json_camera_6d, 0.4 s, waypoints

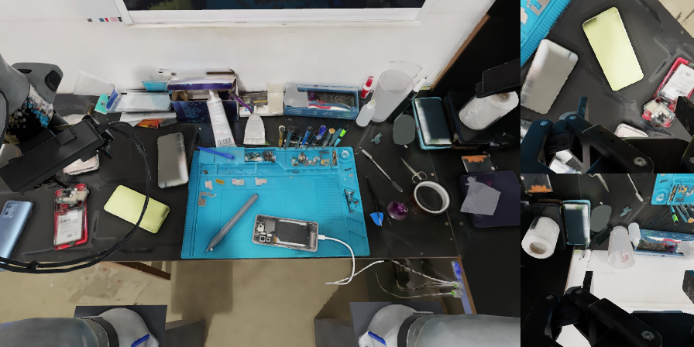R 357 -120 409, 2 -4 100, -100 3 2, 88. L -335 -6 556, 1 43 90, -76 59 -27, 87. Camera 711, 0 -42 -91
{"right": {"position": [0.357, -0.120, 0.409], "rotation": [0.028, 0.999, 0.040, -0.999, 0.027, 0.018], "gripper": 0.088}, "left": {"position": [-0.335, -0.006, 0.556], "rotation": [0.652, 0.681, -0.333, -0.758, 0.593, -0.272], "gripper": 0.087}}

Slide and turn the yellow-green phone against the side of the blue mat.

{"right": {"position": [0.357, -0.120, 0.409], "rotation": [0.028, 0.999, 0.040, -0.999, 0.027, 0.018], "gripper": 0.088}, "left": {"position": [-0.317, 0.064, 0.667], "rotation": [0.856, 0.269, -0.441, -0.448, 0.812, -0.374], "gripper": 0.087}}
